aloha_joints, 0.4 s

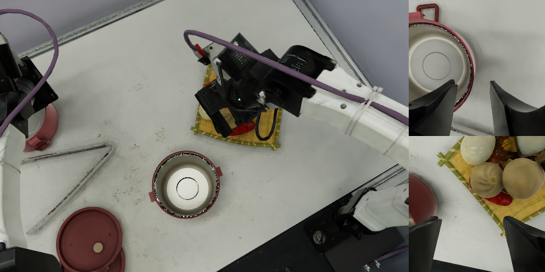R joints 21 94 79 -54 -2 13, 321 -166 138, 34 17 -93, 19 -98 -11, 76. L joints -14 137 125 -40 -11 -15, 580 192 105, 65 6 -76, 9 -100 0, 39. Camera 158 2 775, 23 -14 -96, -48 -88 1
[-0.236, 2.387, 2.187, -0.695, -0.198, -0.260, 0.45, 0.369, 1.638, 1.380, -0.943, -0.039, 0.219, 0.86]

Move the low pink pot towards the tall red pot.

[-0.236, 2.387, 2.187, -0.695, -0.198, -0.260, 0.46, 0.297, 1.761, 1.510, -1.061, 0.091, 0.422, 0.87]
